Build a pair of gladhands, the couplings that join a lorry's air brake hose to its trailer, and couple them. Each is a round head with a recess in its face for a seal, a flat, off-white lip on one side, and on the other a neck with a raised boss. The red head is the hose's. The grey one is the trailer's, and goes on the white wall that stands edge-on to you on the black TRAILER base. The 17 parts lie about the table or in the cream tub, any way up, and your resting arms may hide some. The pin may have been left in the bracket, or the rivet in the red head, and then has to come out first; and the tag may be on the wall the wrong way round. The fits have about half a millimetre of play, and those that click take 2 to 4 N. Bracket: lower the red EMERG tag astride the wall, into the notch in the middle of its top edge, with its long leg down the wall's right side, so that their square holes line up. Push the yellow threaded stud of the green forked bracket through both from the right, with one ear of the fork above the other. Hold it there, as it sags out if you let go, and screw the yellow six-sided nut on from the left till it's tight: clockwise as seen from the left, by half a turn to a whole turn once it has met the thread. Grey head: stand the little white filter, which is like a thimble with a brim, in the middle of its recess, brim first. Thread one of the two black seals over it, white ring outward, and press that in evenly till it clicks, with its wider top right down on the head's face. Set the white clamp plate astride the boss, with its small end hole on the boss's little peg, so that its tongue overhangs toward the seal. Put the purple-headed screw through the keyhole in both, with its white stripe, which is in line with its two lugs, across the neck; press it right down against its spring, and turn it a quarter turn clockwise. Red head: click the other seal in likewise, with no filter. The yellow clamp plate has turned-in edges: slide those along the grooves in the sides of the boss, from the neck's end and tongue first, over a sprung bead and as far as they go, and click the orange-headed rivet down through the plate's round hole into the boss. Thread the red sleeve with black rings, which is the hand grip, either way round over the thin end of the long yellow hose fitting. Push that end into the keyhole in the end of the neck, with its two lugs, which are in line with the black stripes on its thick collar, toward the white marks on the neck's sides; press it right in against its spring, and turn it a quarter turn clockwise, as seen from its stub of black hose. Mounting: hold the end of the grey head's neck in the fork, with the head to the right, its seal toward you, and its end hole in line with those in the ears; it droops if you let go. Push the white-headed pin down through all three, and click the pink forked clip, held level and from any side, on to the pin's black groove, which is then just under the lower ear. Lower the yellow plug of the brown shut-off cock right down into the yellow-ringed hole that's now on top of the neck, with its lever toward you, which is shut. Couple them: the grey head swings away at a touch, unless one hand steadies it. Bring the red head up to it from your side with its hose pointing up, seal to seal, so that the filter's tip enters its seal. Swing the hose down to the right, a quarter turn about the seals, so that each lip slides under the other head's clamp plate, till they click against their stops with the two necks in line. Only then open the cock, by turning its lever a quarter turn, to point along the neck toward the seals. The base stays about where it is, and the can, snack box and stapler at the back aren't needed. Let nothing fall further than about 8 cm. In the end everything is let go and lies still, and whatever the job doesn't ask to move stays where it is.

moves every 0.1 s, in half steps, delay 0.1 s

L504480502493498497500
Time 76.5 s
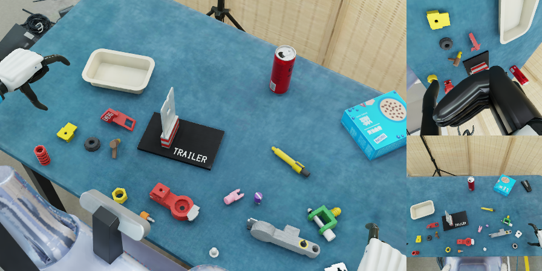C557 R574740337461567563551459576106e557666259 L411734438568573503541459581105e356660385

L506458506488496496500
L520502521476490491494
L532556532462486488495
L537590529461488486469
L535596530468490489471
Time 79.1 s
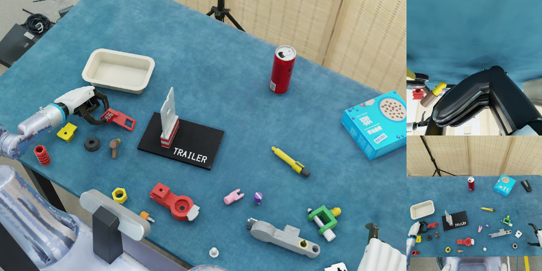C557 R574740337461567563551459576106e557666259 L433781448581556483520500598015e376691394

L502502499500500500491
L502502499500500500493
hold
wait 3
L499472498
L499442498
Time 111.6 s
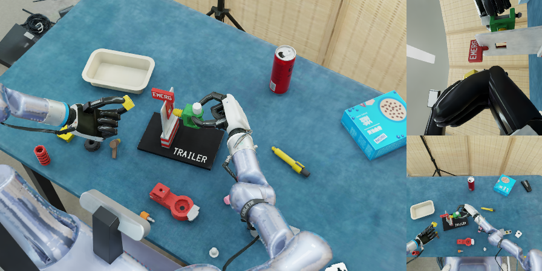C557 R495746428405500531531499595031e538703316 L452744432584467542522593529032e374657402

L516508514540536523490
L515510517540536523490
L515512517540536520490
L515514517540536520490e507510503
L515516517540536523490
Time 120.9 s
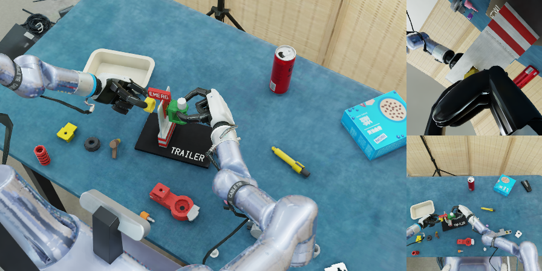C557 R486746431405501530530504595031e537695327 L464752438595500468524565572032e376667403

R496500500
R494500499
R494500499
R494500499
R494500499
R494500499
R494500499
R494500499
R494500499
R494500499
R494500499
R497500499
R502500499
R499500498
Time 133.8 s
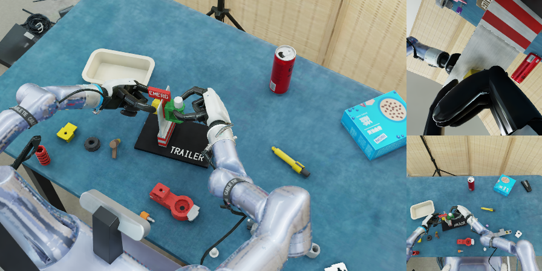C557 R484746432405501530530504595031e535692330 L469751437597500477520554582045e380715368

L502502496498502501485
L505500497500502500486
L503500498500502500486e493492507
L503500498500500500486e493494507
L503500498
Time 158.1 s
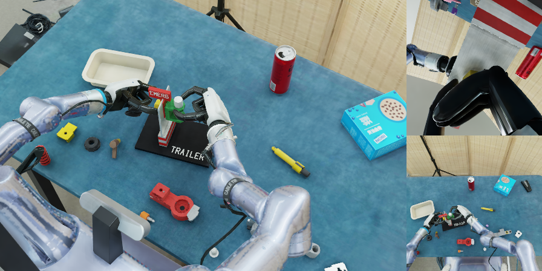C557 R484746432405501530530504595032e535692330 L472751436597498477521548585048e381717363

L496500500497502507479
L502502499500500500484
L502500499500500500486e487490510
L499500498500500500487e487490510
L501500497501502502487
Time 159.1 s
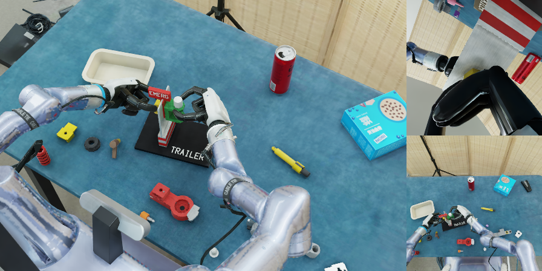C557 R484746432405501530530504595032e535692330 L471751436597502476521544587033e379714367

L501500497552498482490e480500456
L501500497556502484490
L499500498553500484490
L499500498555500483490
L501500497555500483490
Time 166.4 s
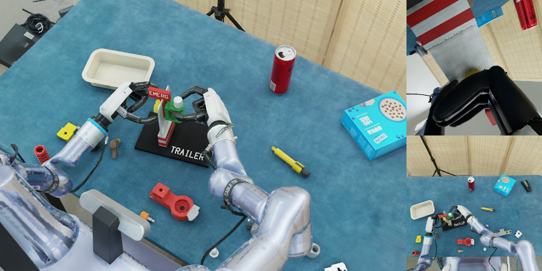C557 R484746432405501530530504595042e536692330 L471751435597496476520456587048e394719370

hold
R510466496 L492474502
R522432494 L483448506
R542416507495512526500 L465430508506510510500
R549416515493520549500 L457428506511518521500
R545432512490522560500 L446454507517524532500
R545440512489524563500e519494481 L445482503521528539500
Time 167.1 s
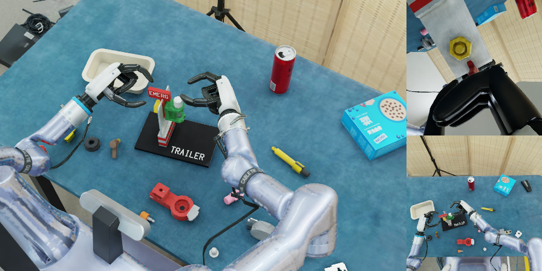C557 R491729433410480538536515592042e544685327 L463737437594507468532453582048e375710370

R552450508490524565500e518500480 L442500505523530542500
R560454505494524563500 L444506504524530539500
R567462501494524563500 L439514507525530541500
R567464499492522564500 L438516506523530542500
R571474494492522566500e515512467 L438516506523530542500
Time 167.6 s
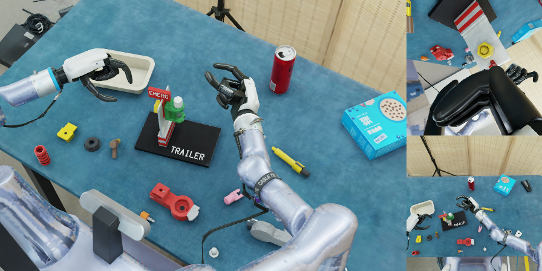C557 R506716435445439558537544582043e548688319 L448737438573547451568456559049e365691383

R577478492493524565500 L439518504522532540500
R581486487494524563500 L442518505524532539500
R585488485495524564500 L445518506524530539500
R585498481495524564505 L458518505516522530500
R585502478496524566505 L472516503511516521500
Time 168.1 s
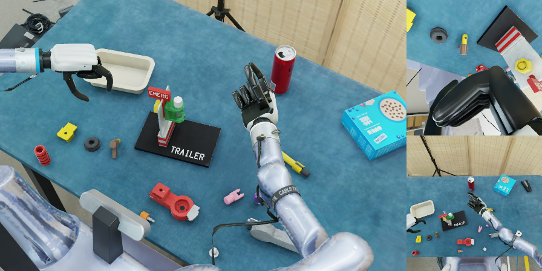C557 R526711432501426568520566572043e551692310 L433742439538577448592475531049e367679393

R584512472496524566505 L487510501506508510500
R583518467496524566505e507508463 L497502502
R583524463497524568505e509504464
R580526462497522560505
R575532458498524562506
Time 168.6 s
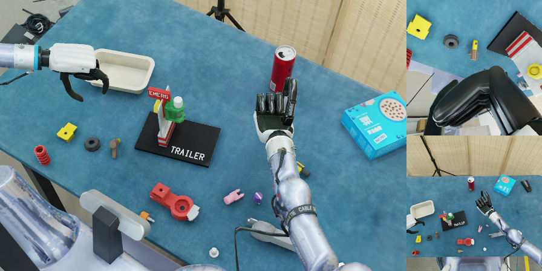C557 R548715424557447563492573568044e552695300 L431744439530581450595480525049e368677395

R573538455498526565505
R568544454498524565505
R567544452498524565505
R559548447499526564506
R550550444499526564505
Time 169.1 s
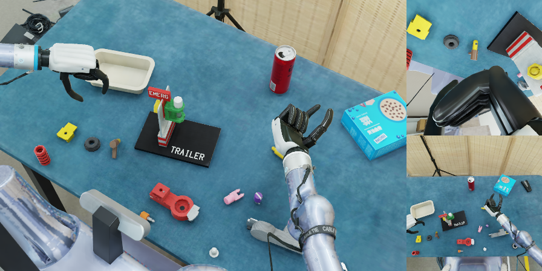C557 R566726413588493547467562572046e553697290 L431744439530581450595481525049e368677395

R542556442500526566505
R540554443500526566505
R532554441500528566506
R524552440501528563506
R515554441501526563506
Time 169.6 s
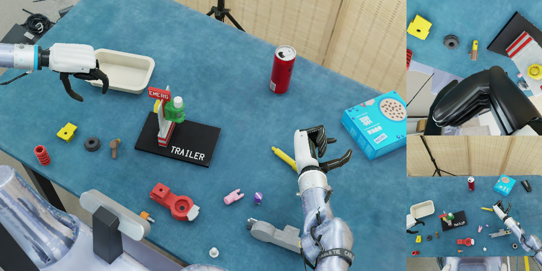C557 R576740398585547525455537581048e553696281 L431744439530581450595481525049e368677395

R513552441501526563505
R504550441501528563505
R498548443501528563505
R488544446501528563505
R487540445501528563505
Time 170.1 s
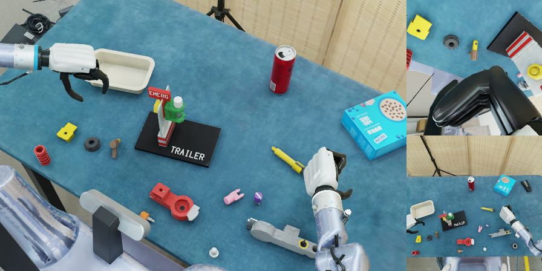C557 R577753383548588508464511592050e554693273 L431744439530581450595480525049e368677395

R480534449503530562505
R478530450503530562505
R472526454503530562500
R474520455502530560500e499484475
R469516461503530562500
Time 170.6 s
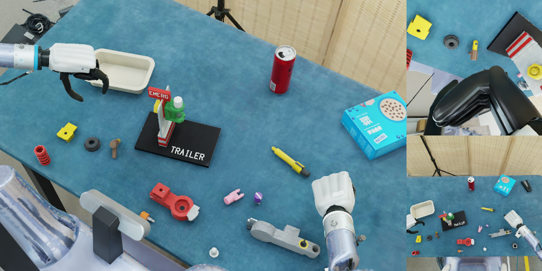C557 R570761370491599505490494599051e555688267 L431744439530581450595480525049e368677395

R471512461503526555500
R467506466503532559500
R469502469502532560500e495490480
R460500477503532562500
R465504477502530553500
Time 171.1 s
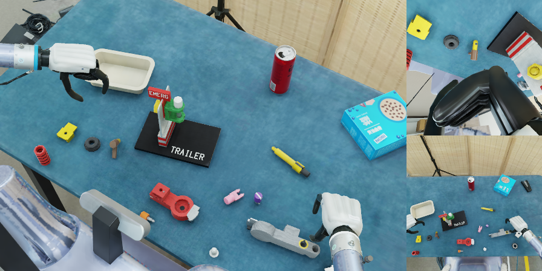C557 R561763362441579518523495597051e554684262 L431744439530581450595480525049e368677395

R471524483501520537500
R481542488501508516500
R491530496500504507500
R495508503
hold
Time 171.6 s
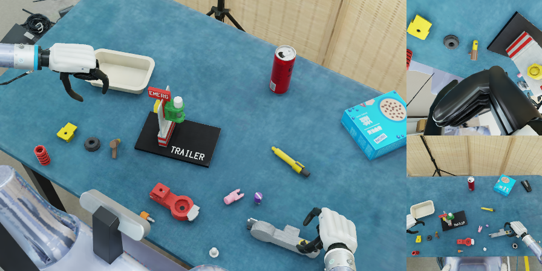C557 R556769359428564526535501594052e553687261 L431744439530581450595480525049e368677395

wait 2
R495512503
R489526505
R484530505
R484528505
R488524503
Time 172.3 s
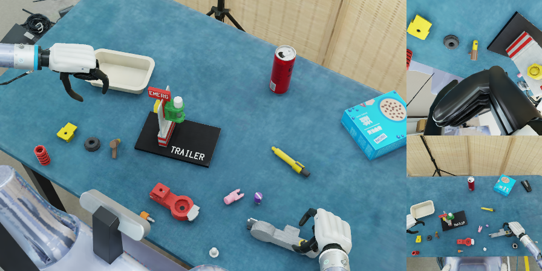C557 R554773360428564527536501593052e551691262 L431744439530581450595480525049e368677395

R489520502
R494512501502500499494
R497504499502500499494
R499502498500500500491
R499502498500500500492
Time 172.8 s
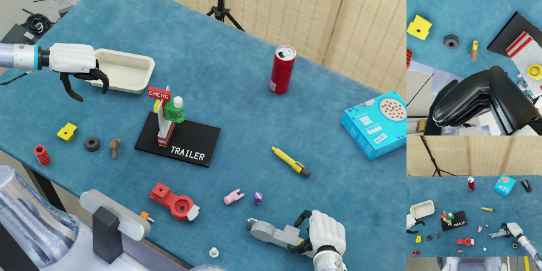C557 R552776361428564528536500593050e549694263 L431744439530581450595480525049e368677395

R499502498500498500460
R499500498500498500460
R499500498499500498461
R499502498499500498461
R499502498498500501461
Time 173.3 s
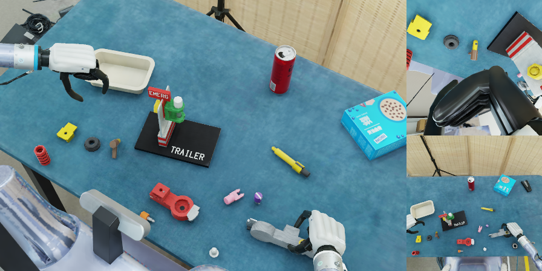C557 R552776361428564527535500594044e549694263 L431744439530581450595480525049e368677395

hold
hold
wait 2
R500470500 L507474493496504498500
R500440500 L515448486493506493500
R481410512508492516490 L545446458487514482500
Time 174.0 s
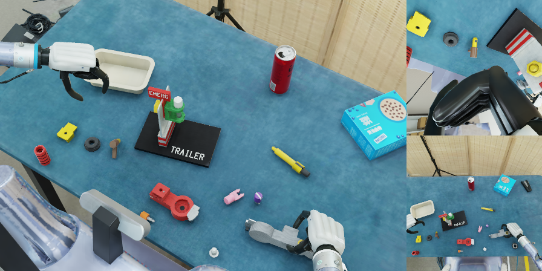C557 R551773360428564526535501594044e551691263 L432741438530580448595480524049e368676395

R457402515510482531490 L570458434479520478500
R427418526513472537490 L584476420476522477500
R402438535516470542490 L584486420479520478500
R387456534514470541490e512510565 L584494415480520479500
R383462535514470541490e502534560 L584496415480518479500
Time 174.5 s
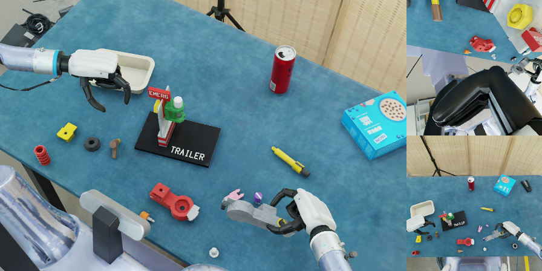C557 R534754365408534516518502598044e560677274 L450733422534563430593466514049e372680397

R378468535515470540490 L585500417481516481496
R378468535515472540490 L584504415481516481500
R376468534516470544490 L583504414481518481500
R376470534515470547490 L580506413481518481500
R401480526511476538490 L574512410482516483500
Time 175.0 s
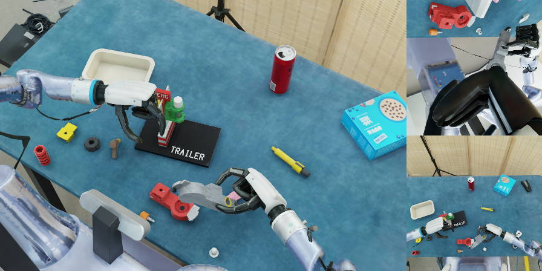C557 R505748374400496494494494600044e557689291 L472733400532545416587452507049e382692396

R428484516510482527490 L571516405482516483500
R468492508506492513490 L548518421489510490500e533550473
R485492502503496505490 L529516437
R498494501 L512508474
R498492501 L504500491
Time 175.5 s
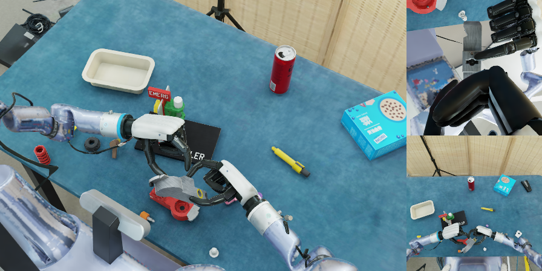C557 R493746377403482484486488598044e549699302 L484737382528534410583444505049e391703392

R498492501
R498494501e498506492
R500494500e498506492
hold
hold
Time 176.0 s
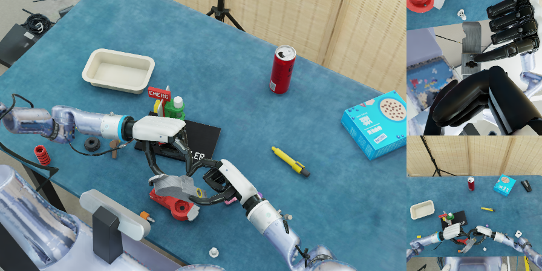C557 R493745377403481483485487598044e549699301 L485737381528534410583444505049e390703391

hold
hold
hold
hold
hold
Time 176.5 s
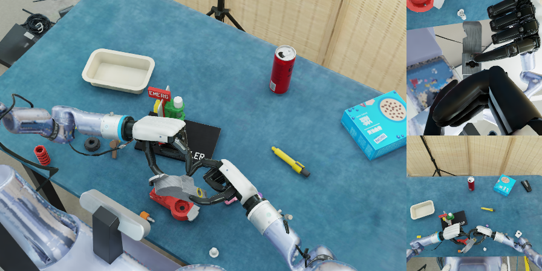C557 R493745377403481483485487598044e549699301 L485737381528534410583444505049e390704391

L503506489
L507510477
L507512470
L507510472
L505508478
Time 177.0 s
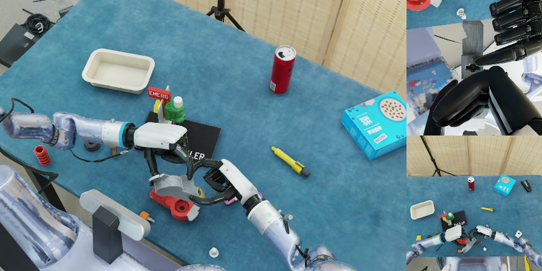C557 R493745377403481483485487598044e549700301 L486739377528534410583444505049e390705390

L503508482
L503506489500500500489
L503502493500500500489
L502500496500500500489
L501500497500500500494
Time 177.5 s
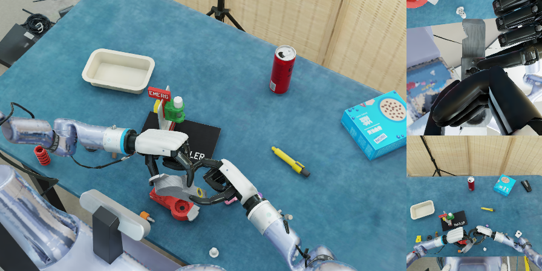C557 R493745377403481483485487598044e549700301 L486740374528534410583444505038e389706388

L501502497500500500469
L501500497500500500470
L501500497500500500474
L501500497500500500474
L499500498500500500474
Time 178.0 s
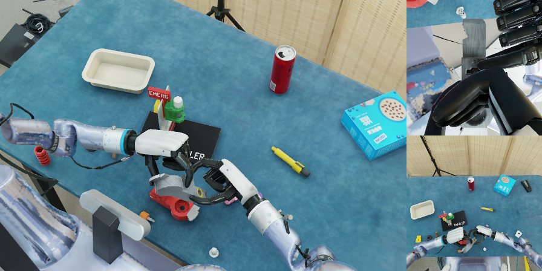C557 R493745377403481483486487598044e549700301 L486740374528534410583445505031e389706388

hold
R500500500500500500514
R500502500500500500506
R500502500500500500519
R503502501500500500517
R503500501500500500509
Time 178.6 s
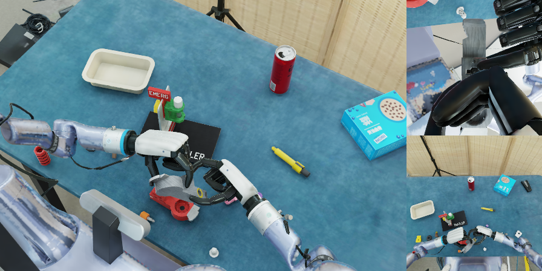C557 R493745377403481483486487598049e549699301 L486741374528534410583445505031e389706388

hold
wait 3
R521484504
R542466507
R573454504505498485500 L506466501
R592450497507496470500 L509432499
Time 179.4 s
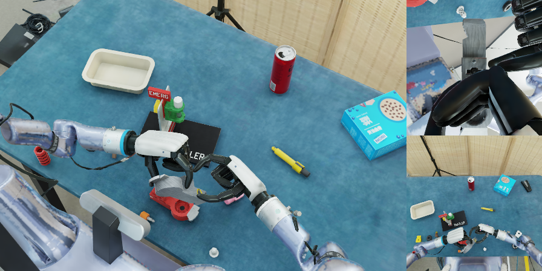C557 R499741378403483483485487598052e552695301 L487740374528534410583445505031e388705389

R606466482510496456500 L521400492487504501490
R605486468511496449500 L528390485475506506490
R606498458510494447500 L528398480460510511490
R605504454509494450500 L521412477445514517490
R606508451509496450500e514456458 L519424481442516520490
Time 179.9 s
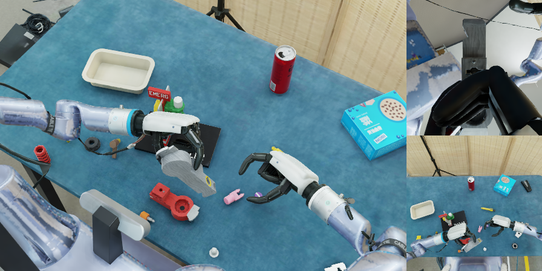C557 R525735372405524479475486596052e561675296 L492714371522511403587452514031e384696395

R605510449508496453500e510462456 L518426484442516520490
R605510449508496453500 L520430490440516521490e519482519
R603510450508496453500 L521432492440516521490e519484516
R603510450508496453500 L524436497443514518490
R602512449508496453500 L524438501443514521490
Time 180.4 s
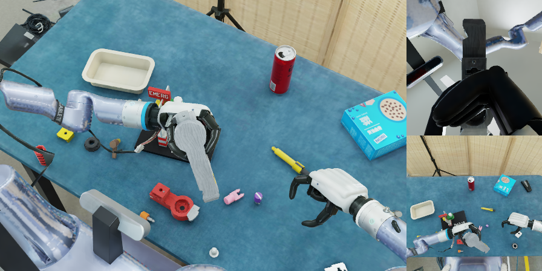C557 R552738359426564479465491593052e564665286 L497694368510458410596480520031e389690401

R601512450509496450500 L526448505442514524490
R601512450510496447500 L529450508441514522490
R575512461507498463500 L530458510442514524490
R548512471502498477500e496506474 L532462513442514524490
R522508486501498490500 L536470516443512526490
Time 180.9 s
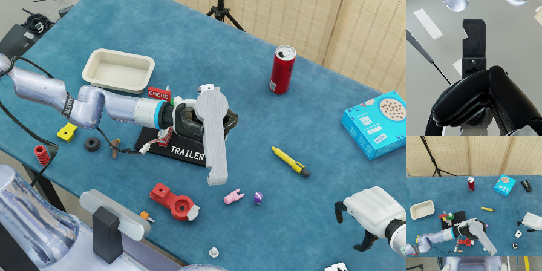C557 R574741348458589482459499591052e563660278 L504680371515417445599511511031e395683406

R509504495 L536474516443512526490
L537482517443512526490e521486508
L538488516443512526490e523488507
L539496518444510527490
L540504515444510527490
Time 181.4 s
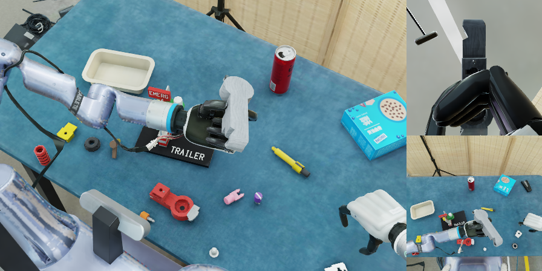C557 R576742347461590483459500591052e563662277 L514674377533406495593534487031e401678408

L540516515445510529490
L539518514443510530490
L522512505471504518490e511492503
L507504496e499504498
hold
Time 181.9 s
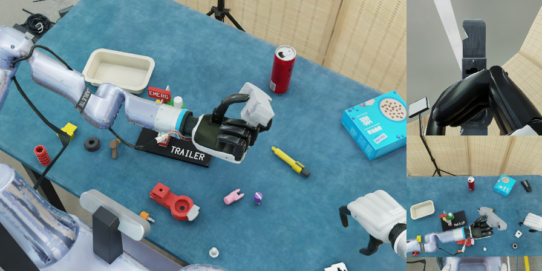C557 R576742347461590483459500591052e563662277 L522677381553420528584543466031e407674410

hold
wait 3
L515514505475504513490
L531530512449506527490
L535542507444504532490
L531548504447504533490
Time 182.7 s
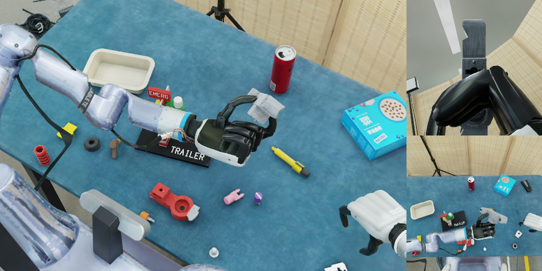C557 R576742347461590483459500591053e563662277 L526681383563437545577543453031e410672410

L528556499446502534490
L525558499448500534490e521492499
L522564494447500535490
L517566490447500535490
L511572484447498535490
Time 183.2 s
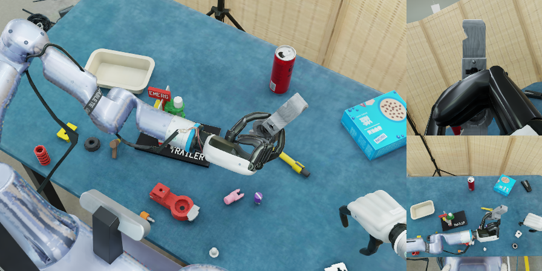C557 R576742347461590483459500591053e563662277 L533696383575490565564534431031e416669410

L507574484449496536490e521496496
L501580478448496537490
L499580475450494538490
L490582473451492539490
L486582469451490539490
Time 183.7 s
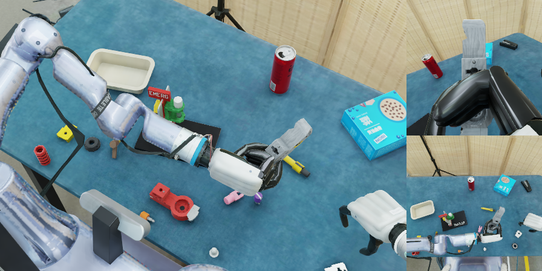C557 R576742347461590483459500591053e563662277 L533717378566548558558517421031e422667409

L480584468451488539490e516514495
L479584466451486539490e519516493
L476584465454484540490
L471586461454484540490
L483600466463486532490
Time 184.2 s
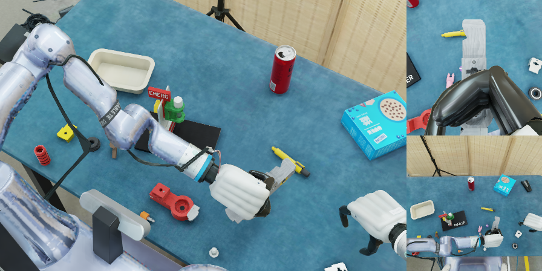C557 R576742347461590483459500591053e563662277 L528739368533589531566502424031e428671406

L503612475477490524490
L516626483490496511490
L526632493
L517610497
L510580496
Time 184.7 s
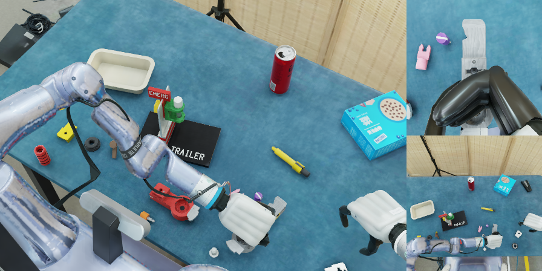C557 R576742347461590483459500591053e563662277 L529769363518597517570499429031e440683397

L504538500
L501512502
L504498502
hold
hold
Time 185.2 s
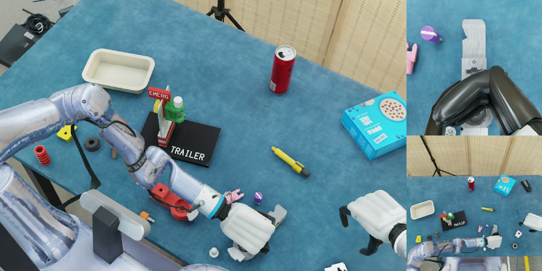C557 R576742347461590483459500591053e563662277 L531776362519597518570500428031e443690392

hold
L499506503
L501512502500502500490
L500514500
L500508500
L500508500
L501510502
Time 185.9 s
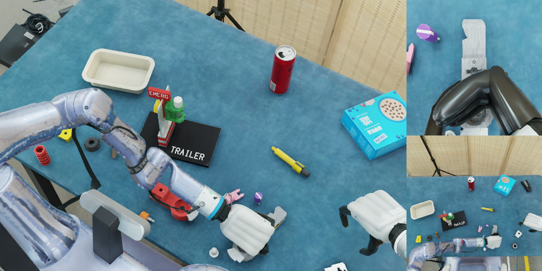C557 R576742347461590483459500591053e563662277 L531779363519597518569500428031e444691390

L500508500
hold
hold
hold
L500500500501500502514
L500500500501500502506
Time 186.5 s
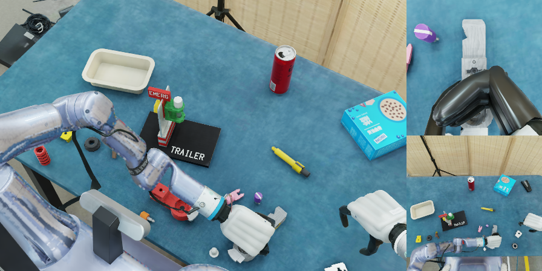C557 R576742347461590483459500591053e563662277 L531779363519596518569500428031e444692389

L499498498498500501521
L498496501498500501518
L498496501500500500511
L501498502502500499505
hold
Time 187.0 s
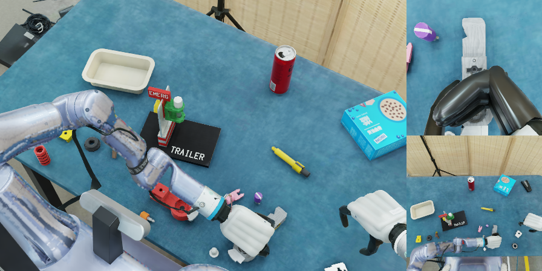C557 R576742347461590483459500591053e563662277 L530779362519597518569500428042e444691390

hold
L502498503
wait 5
R491488489500504500500 L496474498
R481476481499510503500 L493448493
R471514464498514504500 L478430488487496510500
